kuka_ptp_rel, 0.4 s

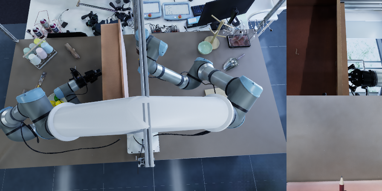R joints 46 -21 100 -133 118 145, 496 -32 416, 4 0 -100, -100 2 -4, 6. L joints -40 -87 -110 -201 -91 -116, 410 271 415, 47 -88 -1, 0 -2 100, 49. Camera -170 -5 1633, 31 -1 -95, -6 -100 0

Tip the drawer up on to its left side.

R: PTP_REL {A1 -3.05, A2 11.73, A3 -2.80, A4 -9.17, A5 -0.92, A6 -3.27}
R: GRIP(0.2)
L: GRIP(48.0)
